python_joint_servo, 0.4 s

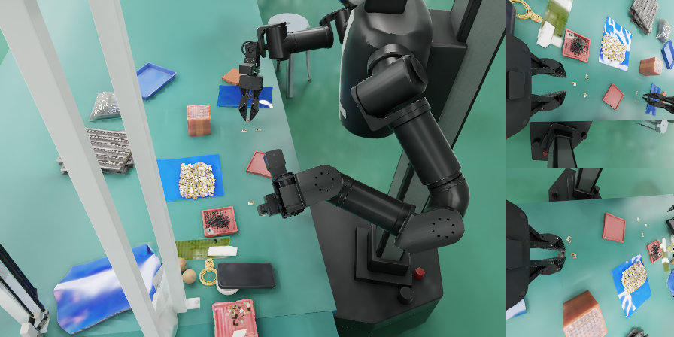R joints -15 -42 27 -101 17 25 76, 401 -200 34, 1 46 -89, 100 -3 0, 13. L joints 41 35 15 -142 -16 44 -65, 247 251 81, 24 -47 -85, -88 -47 0, 33. Camera 159 1028 1083, 12 -68 -73, -98 -18 0
right.servo_j([-0.267, -0.727, 0.475, -1.761, 0.296, 0.439, 1.331])
right.gripper.move(0.013)
left.servo_j([0.715, 0.616, 0.261, -2.485, -0.280, 0.763, -1.137])
left.gripper.move(0.033)

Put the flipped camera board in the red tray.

right.servo_j([-0.214, -0.568, 0.629, -2.037, 0.476, 0.834, 1.285])
right.gripper.move(0.000)
left.gripper.move(0.031)
